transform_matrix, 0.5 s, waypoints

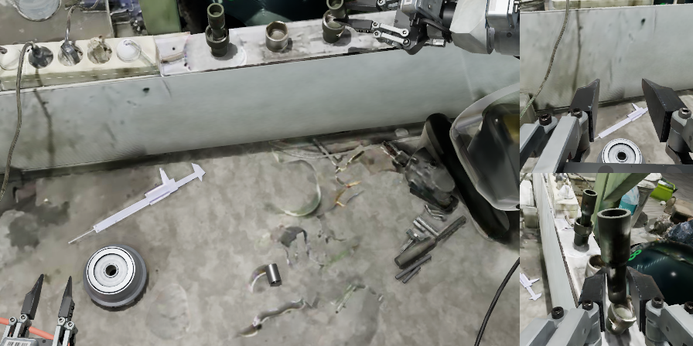R 630 -145 376, 48 80 -37, 87 -39 30, 19. L 349 299 289, 94 -26 -21, -27 -96 1, 36. Camera 111 70 1201, 35 -7 -93, -19 -98 0
right matrix: -0.092 0.874 0.477 0.630 0.465 -0.386 0.797 -0.145 0.881 0.295 -0.371 0.376; gripper: 0.019
left matrix: 0.206 -0.266 0.942 0.349 -0.051 -0.964 -0.261 0.299 0.977 0.006 -0.212 0.289; gripper: 0.036

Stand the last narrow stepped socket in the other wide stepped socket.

right matrix: 0.052 0.874 0.484 0.650 0.258 -0.479 0.839 -0.149 0.965 0.082 -0.250 0.368; gripper: 0.000
left matrix: 0.204 -0.265 0.942 0.349 -0.050 -0.964 -0.261 0.299 0.978 0.006 -0.210 0.289; gripper: 0.037
